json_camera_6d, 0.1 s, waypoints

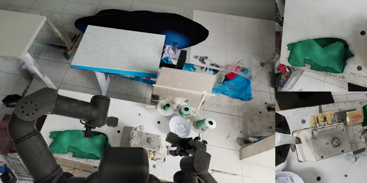R 203 341 1078, -29 33 90, 39 -81 43, 22. L -294 203 1053, -39 38 84, -8 90 -44, 95. Camera 1401, 0 -46 -89
{"right": {"position": [0.203, 0.341, 1.078], "rotation": [-0.872, -0.478, -0.104, 0.394, -0.813, 0.429], "gripper": 0.022}, "left": {"position": [-0.294, 0.203, 1.053], "rotation": [0.918, 0.240, 0.316, -0.083, 0.895, -0.438], "gripper": 0.095}}

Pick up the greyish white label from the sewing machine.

{"right": {"position": [0.193, 0.328, 1.078], "rotation": [-0.867, -0.488, -0.100, 0.408, -0.812, 0.418], "gripper": 0.017}, "left": {"position": [-0.294, 0.203, 1.053], "rotation": [0.921, 0.229, 0.315, -0.076, 0.898, -0.433], "gripper": 0.095}}
